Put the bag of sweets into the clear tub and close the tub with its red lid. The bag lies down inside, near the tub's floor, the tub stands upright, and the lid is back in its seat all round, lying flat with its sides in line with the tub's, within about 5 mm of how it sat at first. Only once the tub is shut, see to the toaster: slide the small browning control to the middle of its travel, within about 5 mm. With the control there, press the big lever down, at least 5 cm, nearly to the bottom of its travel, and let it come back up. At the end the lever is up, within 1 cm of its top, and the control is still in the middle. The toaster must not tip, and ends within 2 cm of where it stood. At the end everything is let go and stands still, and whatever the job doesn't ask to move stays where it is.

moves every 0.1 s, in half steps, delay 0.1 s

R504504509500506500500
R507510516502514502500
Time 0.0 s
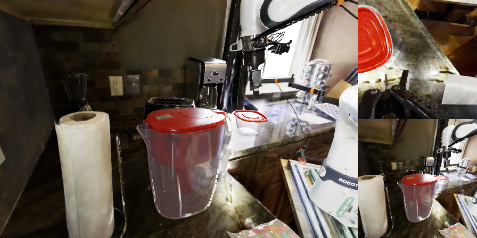C521 R576540424521598504478509403088e660456354

R517524543503534505500
R528536566504554509500
R538550588506570512500
R543558602505582513500
R544562606507588514500
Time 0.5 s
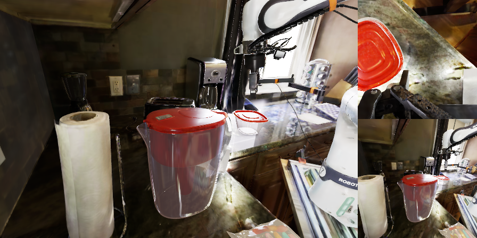C521 R580545433517599501454509412088e657455354

R543562608507590514500
R542562606505590513500
R540562605505592515500
R535558600505588513500
R533554598505582513500
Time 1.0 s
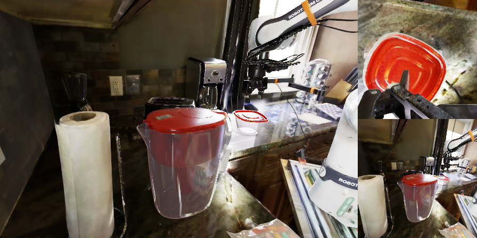C521 R589556452508600499414506450088e648453358

R526542584504570511500
R520534574502558509500
R514522558503544507500
R506514544501532504500
R502506529502520502500
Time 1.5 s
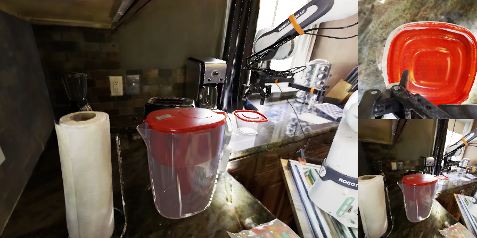C521 R595564465501600500401501485088e641451365

R500500520500512502500
R498496516500508502500
R499494514500506502500
R499494512500506502500
R500496510500506502500
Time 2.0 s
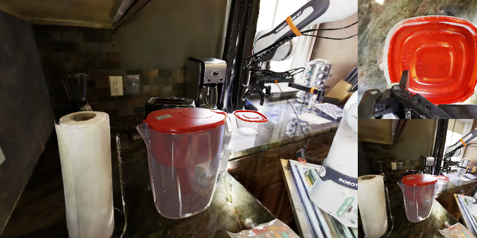C521 R595565466501600500401501490088e640451366

R500498508
R501500506
hold
hold
hold
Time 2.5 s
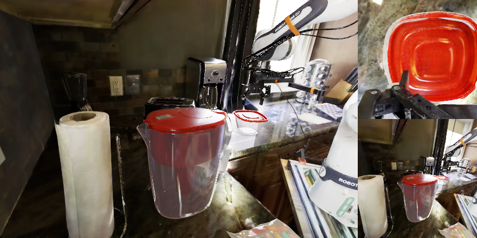C521 R595565468500600500400500492088e639451367

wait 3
R500514500
R502530502
R501554504
R503574507
R503576505
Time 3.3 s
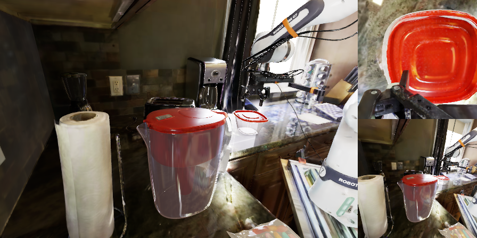C521 R595568469500600500400500494088e637451369

R502568502
R500552500502494502500
R497540497502494502500
R497526495502494502500
R495516493502494502500
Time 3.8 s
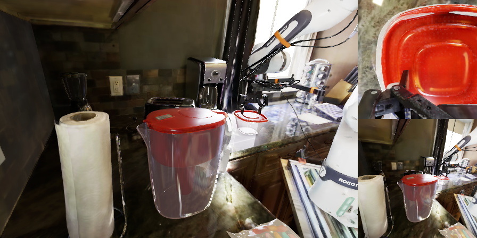C521 R596578470501600500400501495088e632451375

R495508493502492502500
R495506493501492504500
R495504493501494504500
R495504493501494504500
R495504493502494502500
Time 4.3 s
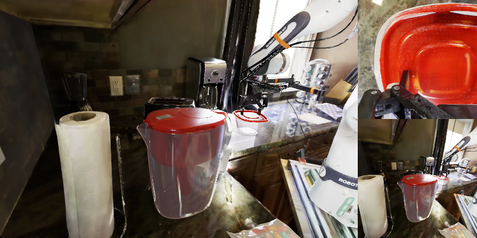C521 R596579470501600500400501494088e632451376

R497502493
R497500495
R501496496
R501496496
R501496496
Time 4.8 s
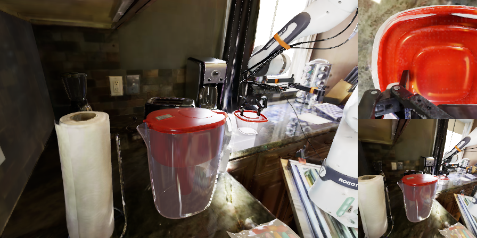C521 R595580470500600500400500492088e632451376

hold
hold
hold
hold
hold
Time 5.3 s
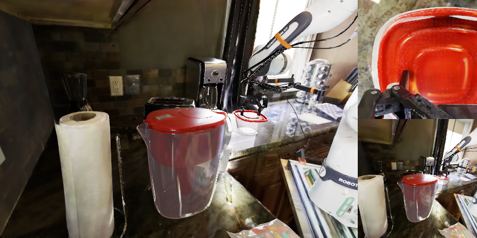C521 R595580469500600500400500492088e633451375

hold
R502502500500500500462
R502500500500500500462
R502500500500500500465
R502502500498500498474
R502502500498500498475
